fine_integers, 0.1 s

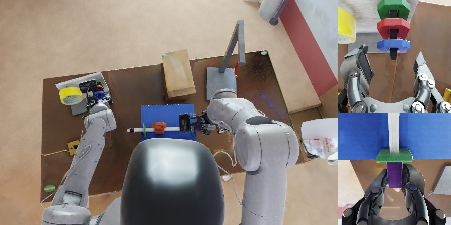R 418 -114 173, -3 23 -97, 99 14 0, 24. L 517 340 142, 66 31 -69, 42 -91 -1, 71. Camera 74 -3 1224, 35 2 -93, 10 -99 1
41849,-11442,17298,-19331,-22360,-2273,2368,51678,34020,14167,-26653,-5899,-11491,7126

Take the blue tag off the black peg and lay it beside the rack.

41861,-11450,17301,-19329,-22360,-2267,0,52280,34325,13863,-26648,-5940,-11532,7224
